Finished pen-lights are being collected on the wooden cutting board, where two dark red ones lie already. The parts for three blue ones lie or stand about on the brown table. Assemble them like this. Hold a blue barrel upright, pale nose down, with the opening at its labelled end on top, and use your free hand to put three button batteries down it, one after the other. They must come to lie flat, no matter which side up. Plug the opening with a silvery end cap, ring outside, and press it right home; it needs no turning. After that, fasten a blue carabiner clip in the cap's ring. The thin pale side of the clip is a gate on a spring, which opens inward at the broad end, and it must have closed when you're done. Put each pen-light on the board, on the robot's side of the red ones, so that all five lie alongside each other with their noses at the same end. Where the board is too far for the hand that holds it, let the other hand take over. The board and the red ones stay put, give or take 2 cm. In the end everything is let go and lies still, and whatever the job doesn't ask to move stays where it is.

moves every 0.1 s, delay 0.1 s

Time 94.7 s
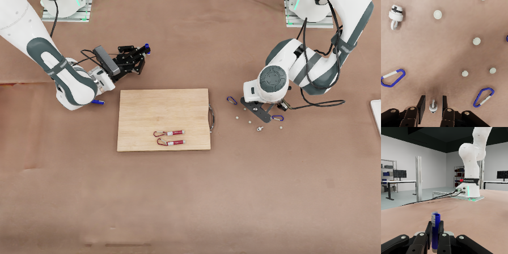C572 R460736407579499562562501421013e372628403 L576756362524594524429500570028e609609416

L499503499
L499503499
L499502498
L499501497
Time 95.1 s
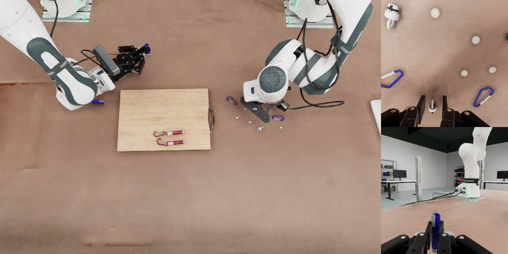C572 R460736407579499562562501421013e372628403 L576756363524594524430500571028e609610416

L499500497
L499500496
L499500497
L499500498
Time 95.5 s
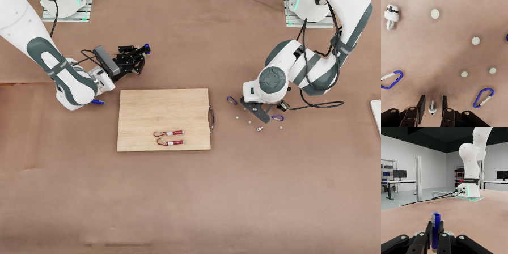C572 R460736407579499562562501421013e372628403 L576757362524594524430500571028e609610416

hold
hold
hold
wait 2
L500499500500500500472
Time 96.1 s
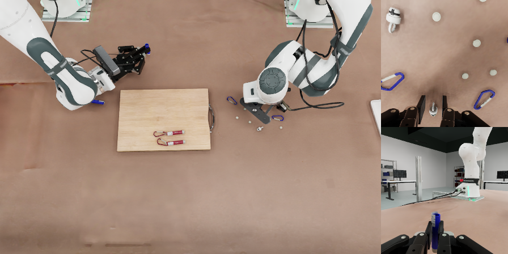C572 R460736407579499562562501421013e372628403 L576757362524594524430500571028e609610415

L499499500500500500472
L499499500500500500474
L500500500500500500491
L500487501
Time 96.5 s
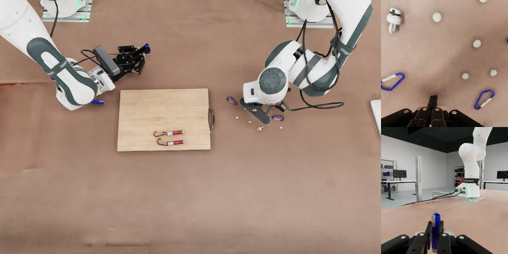C572 R460736407579499562562501421013e372628403 L576757362524594524430500571002e609610415

L500474501
L497465502500493500500
L494459505499486500499
L486463511495481504499
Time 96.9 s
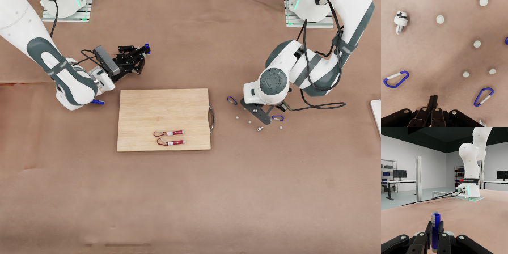C572 R460736407579499562562501421013e372628403 L575753361524594525428499570002e609609417

L480471516490477506499
L475480522487475507499
L473487528485475508499
L473490531484475507499
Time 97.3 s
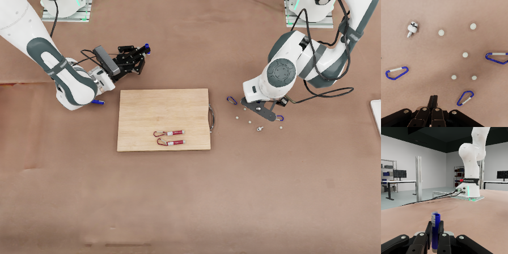C572 R460736407579499562562501421013e372628403 L570747360515596523418499557002e610605421

L474490531483475507499
L474489530483474506499
L474488529482474505499
L475487529482474504499
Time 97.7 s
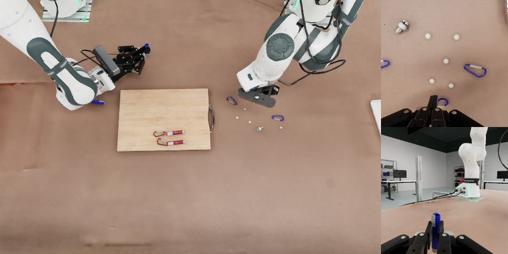C572 R460737407579499562562501421013e372628403 L558747366503600508406500535002e609601429

L475487528482475504499
L478487526481475502499
L479488523481475501499
L480489521479480501499
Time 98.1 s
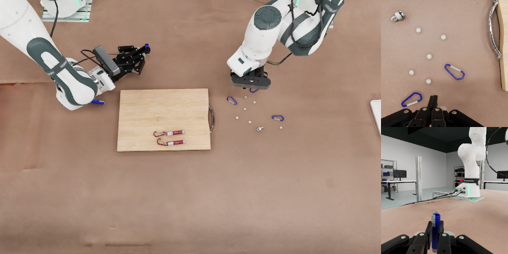C572 R460737407579499562562501421013e372628403 L549746372499600494401500514002e607598435

L479489520477485502499
L481490519476490502499
L487490517481493503499
L485490517481495503499
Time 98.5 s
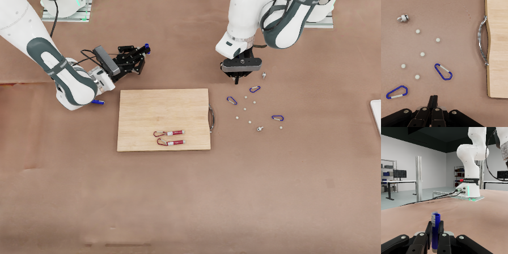C572 R460737407579499562562501421013e372628403 L541745376503596472400503499002e603598439

L484490516478496502499
L481490516475495501499
L475490517473496501499
L470491517472497501499
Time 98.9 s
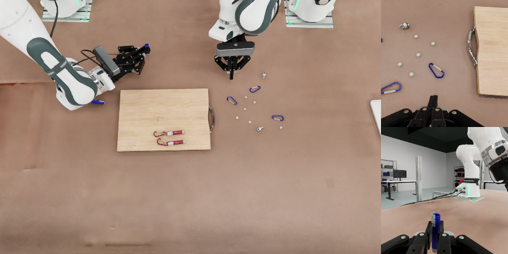C572 R460737407579499562562501421013e372628403 L536744380505586449400503495002e599598443

L468495517472497501499
L467500517473497501499
L467504517474498501499
L466507516474498501499
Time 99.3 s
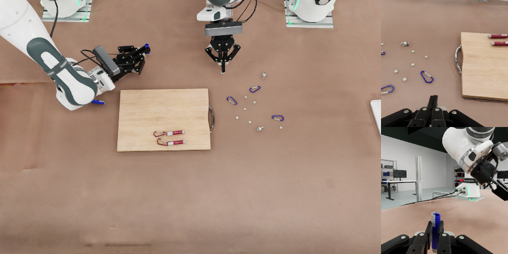C572 R460737407579499562562501421013e372628403 L529740384508569428400503492002e592600447

L467509515474498500499
L469510514475498500499
L476510511482499501499
L480515508487500502499
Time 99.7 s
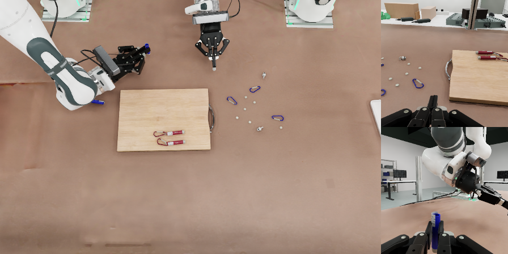C572 R460737407579499562562501421013e372628403 L520740389511544411401504489002e577608449

L485515504491500503499
L490512501494500503499
L493511501496500504499
L495511502498500504499
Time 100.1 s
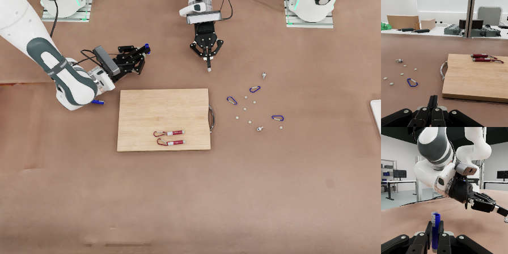C572 R460737407579499562562501421013e372628403 L517743390512535407401504489002e569615450

L496511503499500504499
L496510503499501504499
L497511503499501503499
L497511503499501503499
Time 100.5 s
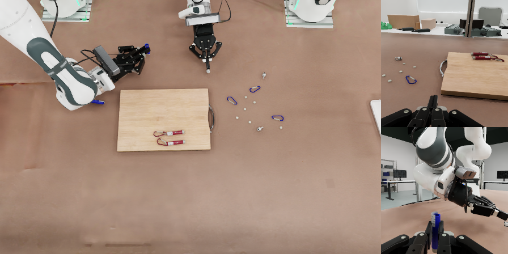C572 R460737407579499562562501421013e372628403 L516746390513535407401503488002e567618449

L498509503499501503499
L497507503499501504499
L497504503499501504499
L498503503499501504499
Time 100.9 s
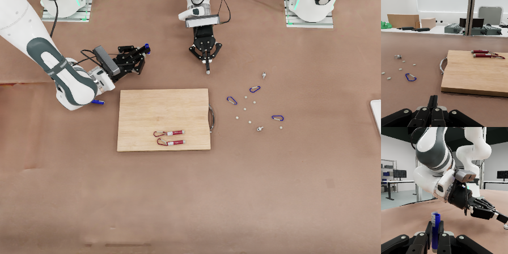C572 R460737407579499562562501421013e372628403 L516748390513535407401504488002e566620449

L498502503499501504499
L498502503499501504499
L499502503499501503499
L500502503
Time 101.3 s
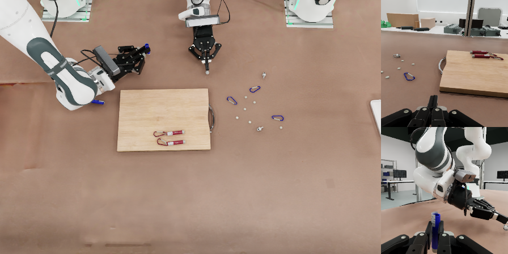C572 R460737407579499562562501421013e372628403 L515748390511534407401501488002e565620449

L501501502
L502500501
L502499500
L502499500
